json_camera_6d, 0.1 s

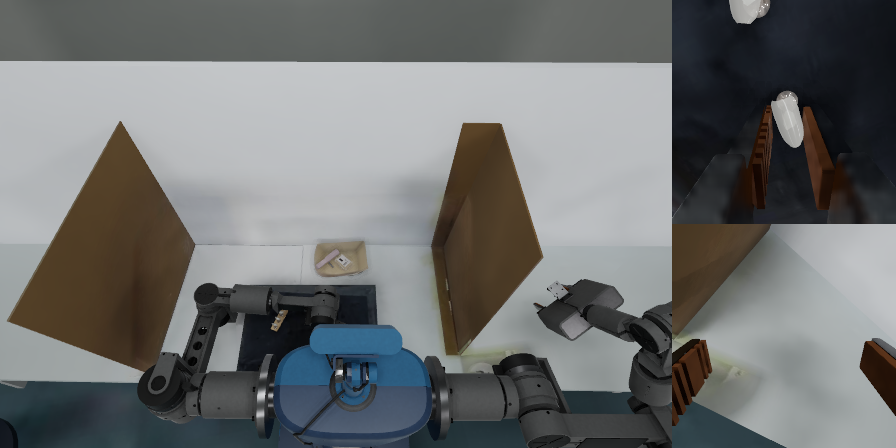R 521 178 914, 2 -2 100, 79 -61 -3, 68. L -29 343 1219, -1 57 82, -27 79 -55, 14. Camera 1233, 0 -56 -83
{"right": {"position": [0.521, 0.178, 0.914], "rotation": [-0.613, -0.790, -0.008, 0.790, -0.613, -0.027], "gripper": 0.068}, "left": {"position": [-0.029, 0.343, 1.219], "rotation": [0.963, 0.224, -0.148, -0.268, 0.792, -0.548], "gripper": 0.014}}

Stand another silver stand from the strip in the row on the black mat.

{"right": {"position": [0.521, 0.178, 0.914], "rotation": [-0.613, -0.790, -0.008, 0.790, -0.613, -0.026], "gripper": 0.068}, "left": {"position": [-0.043, 0.326, 1.203], "rotation": [0.964, 0.222, -0.149, -0.267, 0.793, -0.548], "gripper": 0.013}}
